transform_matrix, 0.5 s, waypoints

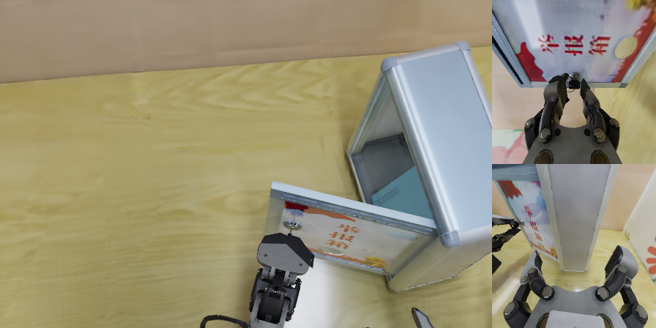R 326 -253 152, 97 24 0, 24 -97 0, 121. L 381 -52 150, 95 -30 -3, -3 -1 -100, 20. Camera 190 2 1023, 32 -1 -95, -3 -100 0
right matrix: -0.001 0.238 0.971 0.326 0.002 -0.971 0.238 -0.253 1.000 0.002 0.000 0.152; gripper: 0.121
left matrix: -0.295 -0.034 0.955 0.381 -0.955 -0.008 -0.295 -0.052 0.018 -0.999 -0.031 0.150; gripper: 0.020

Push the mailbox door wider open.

right matrix: 0.000 0.239 0.971 0.326 0.003 -0.971 0.239 -0.253 1.000 0.003 0.000 0.152
left matrix: -0.297 -0.040 0.954 0.380 -0.955 -0.007 -0.298 -0.053 0.019 -0.999 -0.036 0.149; gripper: 0.042
